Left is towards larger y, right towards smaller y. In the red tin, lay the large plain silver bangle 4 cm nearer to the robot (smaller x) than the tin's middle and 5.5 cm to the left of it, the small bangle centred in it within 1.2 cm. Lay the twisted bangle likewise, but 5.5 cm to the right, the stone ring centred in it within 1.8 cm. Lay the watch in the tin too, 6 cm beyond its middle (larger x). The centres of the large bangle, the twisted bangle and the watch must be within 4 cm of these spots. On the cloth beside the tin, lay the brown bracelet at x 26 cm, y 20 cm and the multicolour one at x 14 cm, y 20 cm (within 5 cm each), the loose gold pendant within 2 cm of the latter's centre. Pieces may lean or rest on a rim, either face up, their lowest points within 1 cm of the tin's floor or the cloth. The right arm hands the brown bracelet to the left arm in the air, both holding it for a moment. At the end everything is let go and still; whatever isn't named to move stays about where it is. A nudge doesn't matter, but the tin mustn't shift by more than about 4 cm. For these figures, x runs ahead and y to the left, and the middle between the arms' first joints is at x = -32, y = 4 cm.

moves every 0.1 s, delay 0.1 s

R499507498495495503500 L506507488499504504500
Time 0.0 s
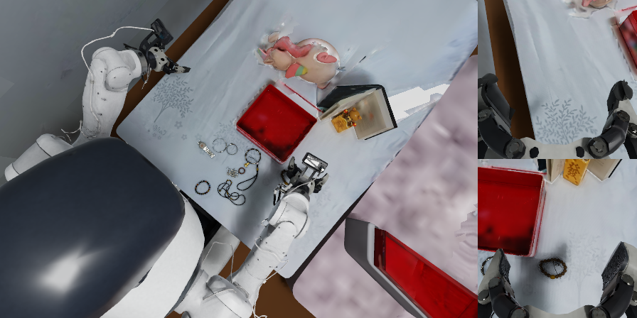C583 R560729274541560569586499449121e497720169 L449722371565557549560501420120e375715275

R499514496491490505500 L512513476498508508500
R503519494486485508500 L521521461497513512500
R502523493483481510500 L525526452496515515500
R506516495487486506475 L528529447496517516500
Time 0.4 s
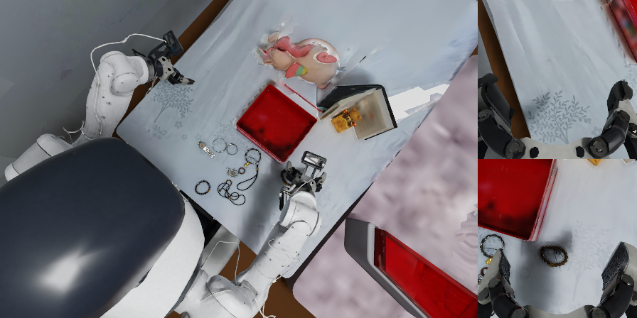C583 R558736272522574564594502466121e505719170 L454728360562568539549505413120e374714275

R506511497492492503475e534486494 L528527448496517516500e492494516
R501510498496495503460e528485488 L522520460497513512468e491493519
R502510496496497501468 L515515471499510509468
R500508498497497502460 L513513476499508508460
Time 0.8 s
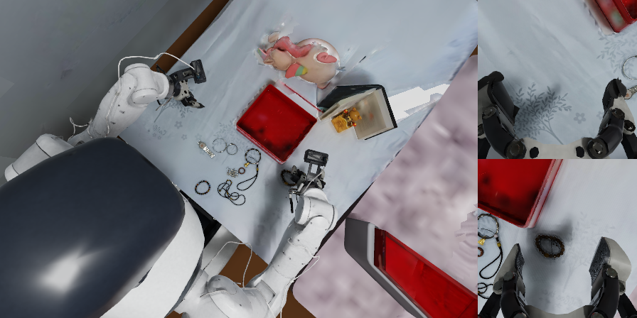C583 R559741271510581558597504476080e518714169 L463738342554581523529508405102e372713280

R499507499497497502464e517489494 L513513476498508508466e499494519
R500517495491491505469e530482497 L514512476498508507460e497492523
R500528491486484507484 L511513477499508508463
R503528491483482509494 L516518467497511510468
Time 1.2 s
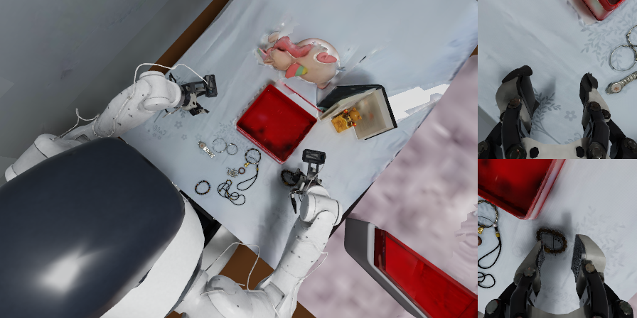C583 R558747269499586550599509487033e526710169 L468744332547587516518508402048e373711287

R502524493482482510500e535479530 L522523459496513513482e522497523
R503517497486485508500e535474523 L526525453496516515493e524486543
R505514495489489505500 L525526453497517517500
R504507497494495502500 L519521465499514513500
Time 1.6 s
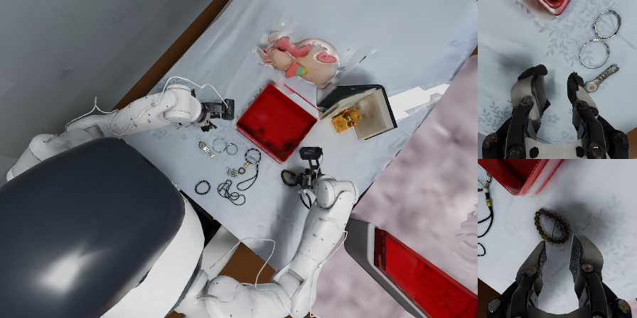C583 R557756267478593528597521507030e537702178 L476753314531595502498503400023e381708297

R503502499 L514516476500510509500
Re509490496 L507508487500504505500e514491515
Re508490495 L503502497e505494509
R502500498 L500500502
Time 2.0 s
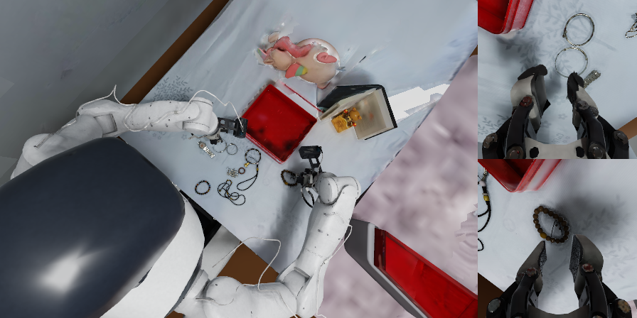C583 R558757266476594525597522509030e541699180 L481758305520598498487501401023e390703306

hold
hold
hold
R500512501 L499513501
R501524501 L499526502
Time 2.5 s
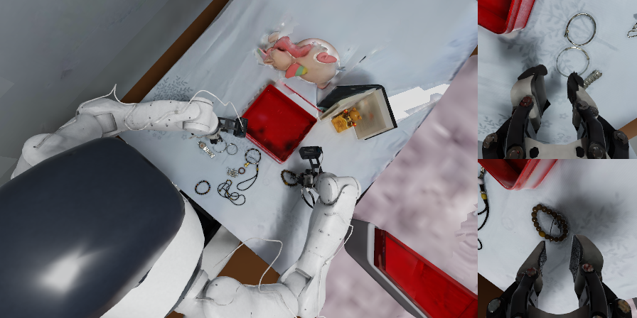C583 R558758266476594525597522509030e542698180 L481759306521598499487502401023e390703307

R499532499 L496533501e497497504
R499532499e503497502 L497532500e498495506
R499524499e506493501 L497523503
R502515497 L498515501
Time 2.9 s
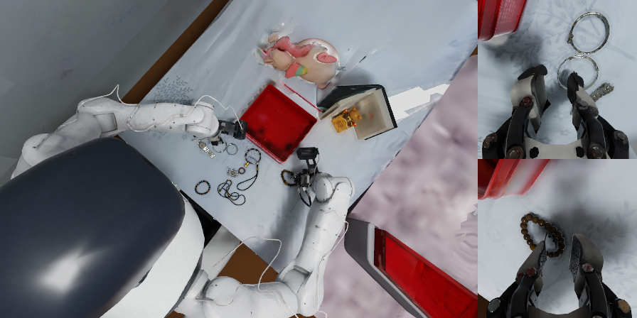C583 R558769267476594525597522509030e541699181 L481770306521598499487501401023e389702308

R501510499 L500510500
R500510500 L499510499e501496505
R499507500 L499506499e500495506
R499503499e503497499 L499502502
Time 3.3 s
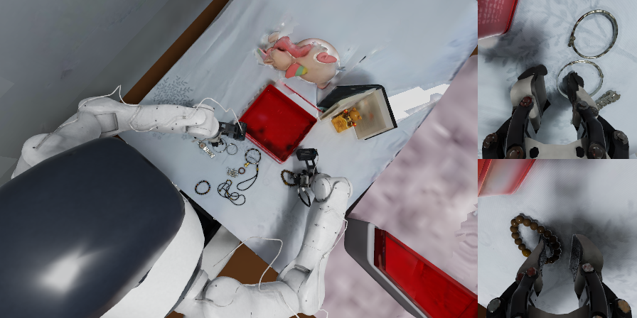C583 R559773267476594525597522509030e542698181 L481774306521598498487501401023e390702308

Re503496498
hold
hold
hold
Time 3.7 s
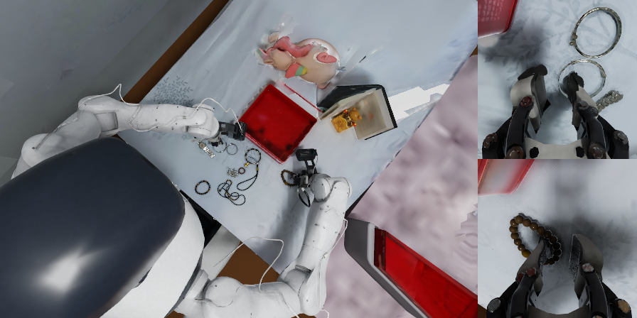C583 R558773267476594524597522509030e542697181 L480775306520598499487501401023e390702309

R500502500 L500502500
R500504500 L500504500
R500504499 L500503500
R499504498 L498503500
R499504498 L497503500
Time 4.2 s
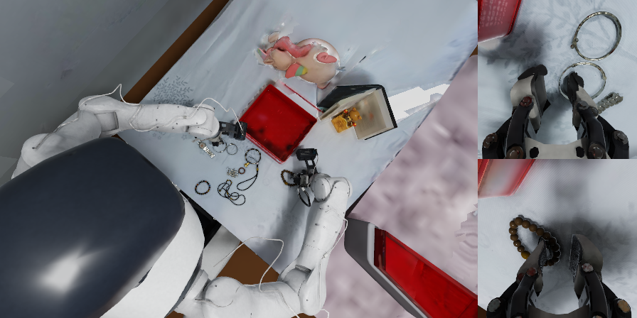C583 R559774267476594525597522509029e542697182 L481775306521598499487501401023e390702309

R499504498 L497503499
R499503498 L497503499
R499503498 L497503500
R499504497 L497503500
R499504497 L497503499
R499503497 L497503499
R499503497 L497503500
R499504498 L497503500
R499504498 L497503499
R499503497 L497503499
R499504497 L497503500
R499504497 L497503500
R499504497 L497503499
R499504497 L497502499
R499504497499499500471 L497502500500500501476
R499504497499499500470 L497502500500500500476
R499503498500500500483 L498502500500500500487
R499502498500500500491 L498501500500500501494
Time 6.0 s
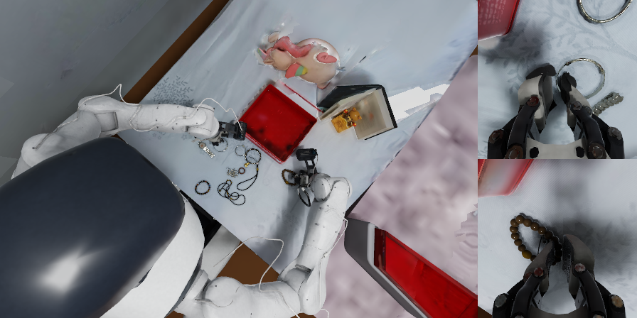C583 R559774267476594525597522509009e542697182 L481775306521598499487501401006e390702309

R499502498499500500491 L498501500500500501494
R499502498499500500491 L499501500500500500494
R499489498 L499488500
R500477498 L499476500
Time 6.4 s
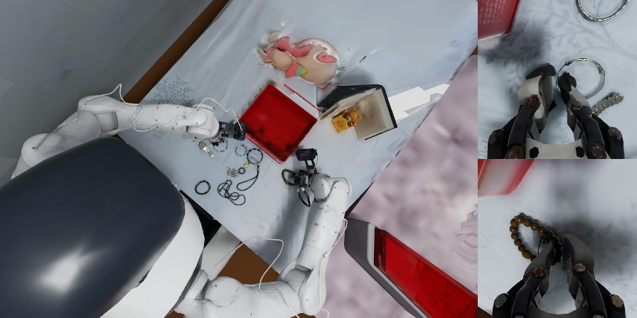C583 R559774267476594525597522509009e542697182 L481775306521598499487501401006e390702309

R501463501 L502460501e499485517
R502456502e515479491 L502452501e501480521
R502462502e515478493 L502459503
R503471500 L502469502
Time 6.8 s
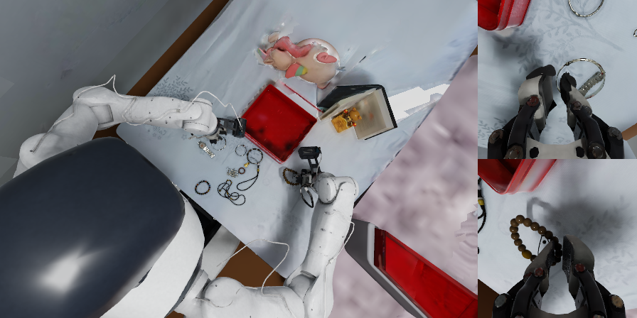C583 R558760267475594525597523508009e546692179 L480760306520598498487501401006e389696314

R500485500 L501484501e502489510
R500494501 L502493501e501491508
L499499501
L500500500
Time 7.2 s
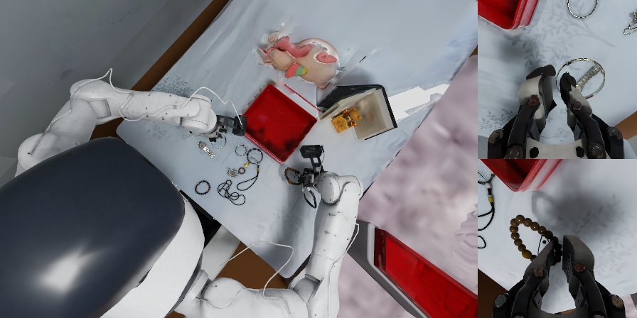C583 R558755267476594524597522509009e548689178 L480754306521598499487501401006e390693318

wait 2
L512498506
L523497512501501500494
L539495520502501500494
L548494524503500500494e547483509
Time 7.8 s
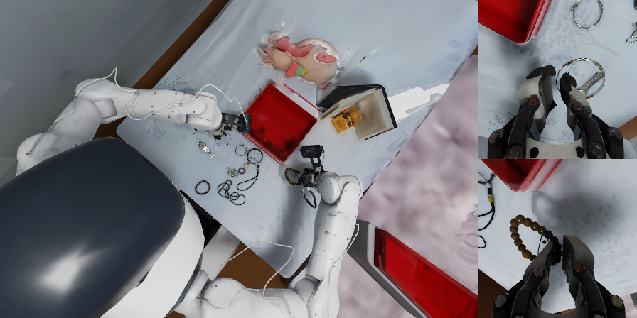C583 R558754267476594524597522509009e548689178 L487754309521598499486502401006e396692318

L554494527503500499494e552478508
L555495531504500499494
L553505528504500500494
L552513527504500500494
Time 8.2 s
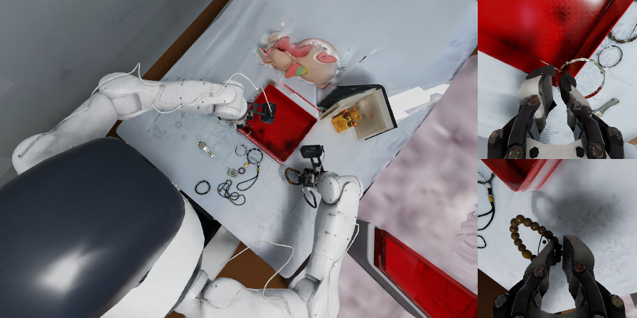C583 R558754267476594524597522509009e548689178 L505753318522598502486505401006e413687319

L536529520503500500494
L523541514503500500494
L509540507
L504530503
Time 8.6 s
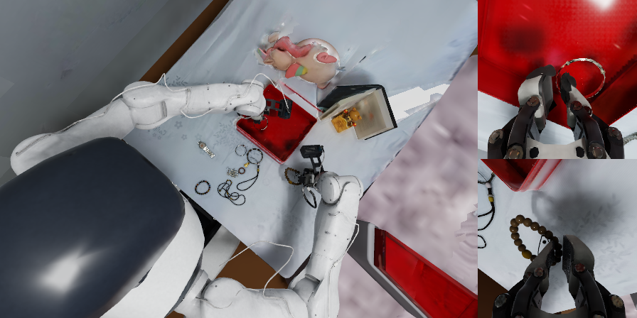C583 R558754267476594524597522509009e548689178 L522763327524597507485511402006e431684312

L501520502
L499516500
L499508499501500501514
L499503499501500501511
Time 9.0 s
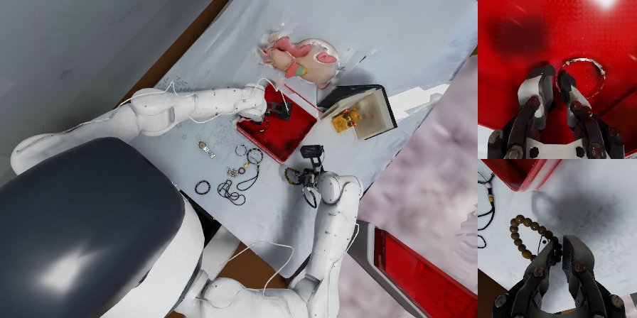C583 R558754267476594524597522509009e548689178 L523772328523597507485511402006e436685307

L500500499500500500509
hold
hold
hold
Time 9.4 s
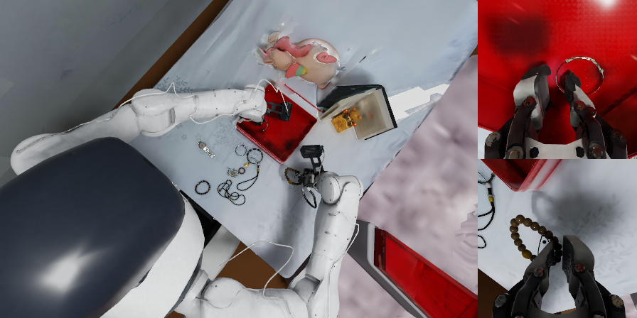C583 R558754267476594524597522509009e548689178 L523772328522597508485511402016e436685307

hold
L499486499
L498471498
L492455496500499498500
Re506489498 L486447493
R491498511502503500491e506490500 L486461493498490491507
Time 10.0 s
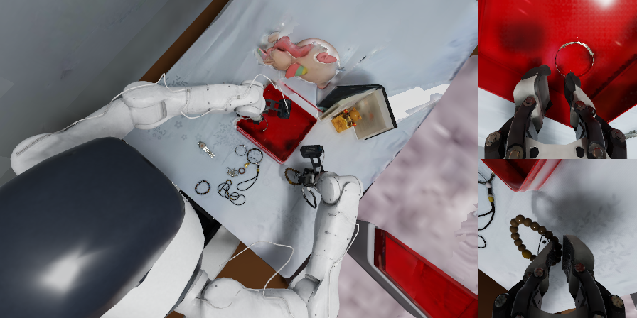C583 R558754267476594525597523509009e548689178 L520760326522597508487511401016e429685312

R484496521504507500491 L490476493496481484507
R470492536508510501491 L484487492494478483511
R462491544510513502491 L483486490494478482508
R456490549510514502491 L482485490495478482509
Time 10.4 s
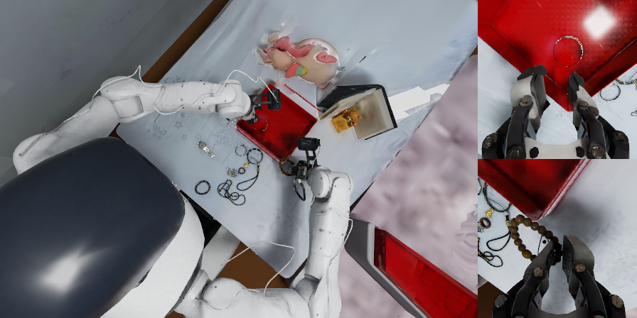C583 R553753275479592532597523499009e549688178 L516750325537592510512506401025e413689318

R456490549510514502491 L481486489495478483505
R455489550510513502491 L480486489494478483500
R455490549510513502491 L479486489494478483500
R456490548510513502491 L479487490494478484500
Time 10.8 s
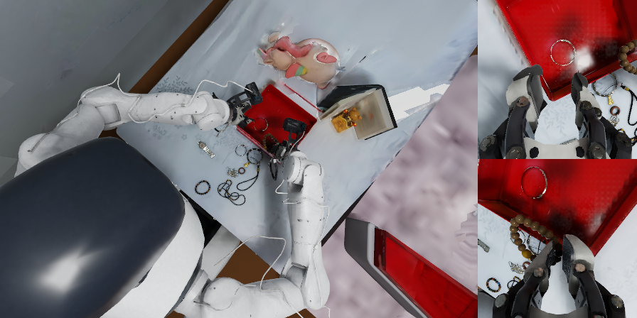C583 R537748295486586549595526481009e544695186 L509744322555581520544492410033e395697314

R457491545510513503491 L480487489494479484500
R466493535508510502491 L484490491496484487500e475523464
R473495525505507501491 L487494492496488491500e483521464
R487498513502503500491 L494498495497493495500
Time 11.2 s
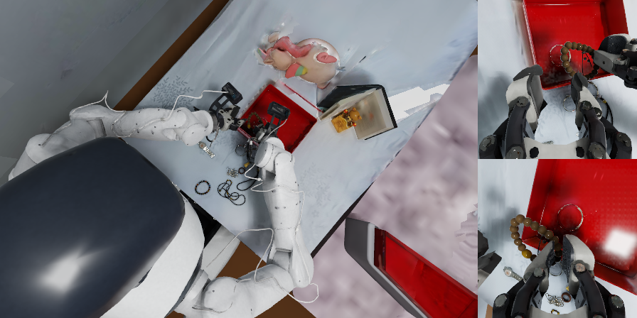C583 R521744312494578562589532467009e536703196 L502738319564569533564475427033e382705303

R494500504e493505503 L498500498
Re496504500
hold
hold
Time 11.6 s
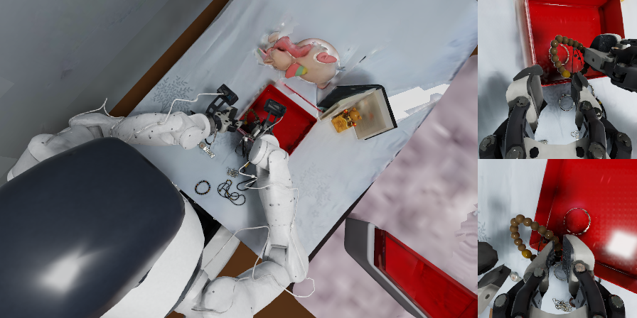C583 R518744315496577563588533465009e533705199 L500737318565568535567471432033e381708297

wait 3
L506506504
L512513509
L514516510
L513515509e513508488
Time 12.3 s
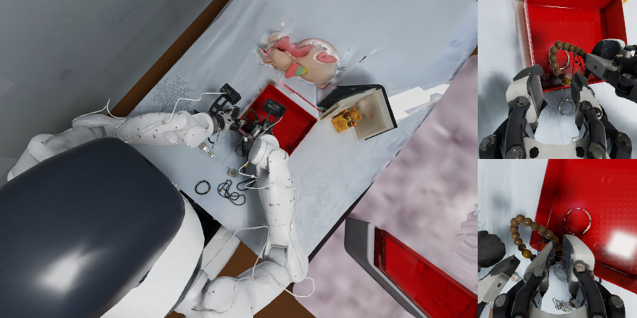C583 R518744315496577563588533465009e533705199 L503740320565567535567471432033e383709296

L508508504499500500467e508507489
L501505500498500500467
L500501500499500500479
L500501499500501500488
